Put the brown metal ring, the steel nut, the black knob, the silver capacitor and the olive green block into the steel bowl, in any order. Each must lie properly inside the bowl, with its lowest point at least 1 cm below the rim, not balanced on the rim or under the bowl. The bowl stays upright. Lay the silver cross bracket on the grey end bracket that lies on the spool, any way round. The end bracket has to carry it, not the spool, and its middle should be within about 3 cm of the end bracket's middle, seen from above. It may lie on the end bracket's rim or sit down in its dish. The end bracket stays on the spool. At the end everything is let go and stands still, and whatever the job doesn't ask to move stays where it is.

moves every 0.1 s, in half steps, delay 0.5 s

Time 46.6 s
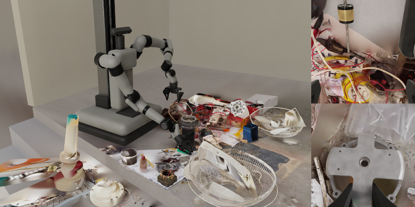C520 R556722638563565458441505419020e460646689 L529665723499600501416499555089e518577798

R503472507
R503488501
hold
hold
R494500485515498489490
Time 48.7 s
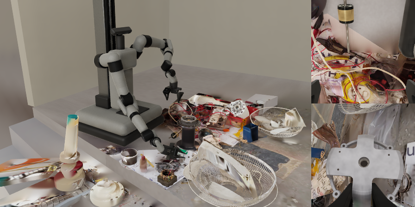C520 R543713616593535507473583451019e453643668 L529665723499600501416499555089e518577798

R498498494
R498498494
R497500497
R496500495
R498500496
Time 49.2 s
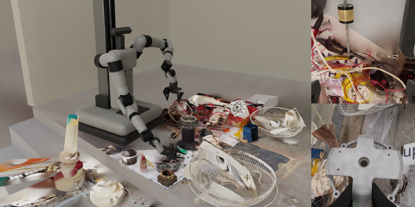C520 R542713615594535506473582450019e452643668 L529665723499600501416499555089e518577798

R498500496
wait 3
R497506503492500506490
R495514509484502513490
R489526515489500511490
R492532532
R488528523
R491520515
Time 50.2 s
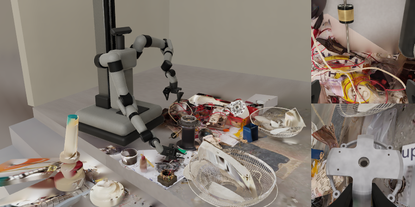C520 R542713614594534505473582449019e452643668 L529665723499600501416499555089e518577798

R506516526
R520514537
R527514547
R533512551
R533512551
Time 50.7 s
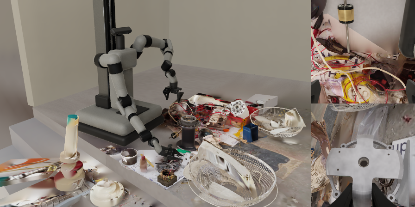C520 R539716615593538502470578445019e450647672 L529665723499600501416499555089e518577798

R532512550
R528512551
R524512553
R521512554
R518514553
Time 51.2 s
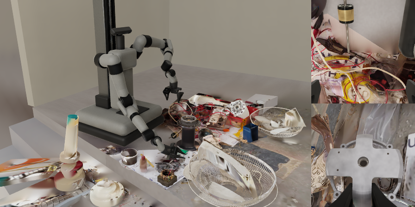C520 R544717621593538502470578444019e451647675 L529665723499600501416499555089e518577798

R511498532
R507482510
R503486501
R503494503
R504502509
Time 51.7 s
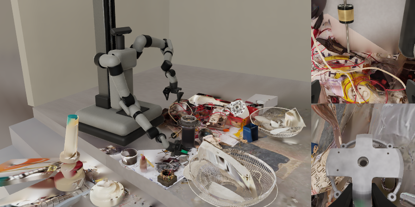C520 R551717631593537502470577444019e454648681 L529665723499600501416499555089e518577798

R504502509
R504502509
R504504509
R502502506
R499502503
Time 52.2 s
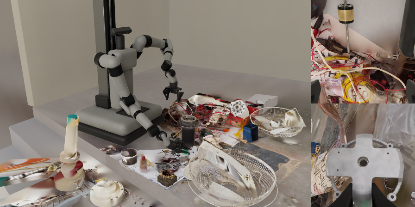C520 R552715632592538502469577445019e454649684 L529665723499600501416499555089e518577798

R499502503
hold
hold
hold
R501496502494496511490
R501494502488490523490
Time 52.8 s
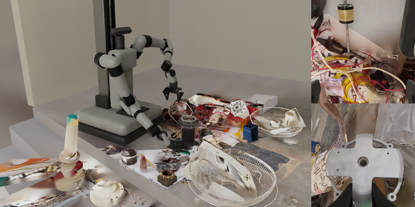C520 R552715633592539503469577445019e454649684 L529665723499600501416499555089e518577798

R504488498482484534490
R500486496477482542490
R500482489474480546490
R500482489473478548490
R500490489473478548490
R501492491476478545490
R502506490483484531490
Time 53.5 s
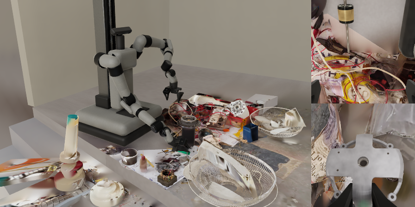C520 R552715636584553507462568438019e455648684 L529665723499600501416499555089e518577798

R506514489487490521490
R500516494493496509490
R496510500
R487516501
R484520504
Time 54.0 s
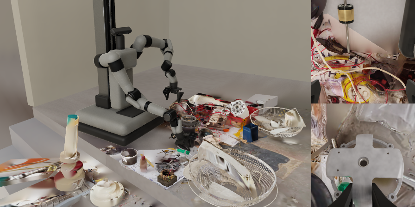C520 R552714635550586504455531416019e464638675 L529665723499600501416499555089e518577798

R483512507504502505490
R477508512508502510490
R472508521510500513490
R472510527512500512490
R473512529508502508490
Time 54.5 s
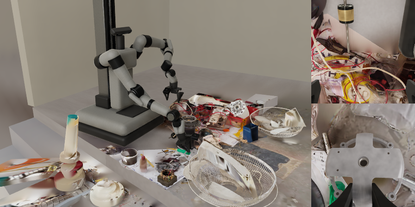C520 R552716636545589502456524414019e468632672 L529665723499600501416499555089e518577798

R471516530506502504490
R482498519
R495472504
R500476496
R503488492
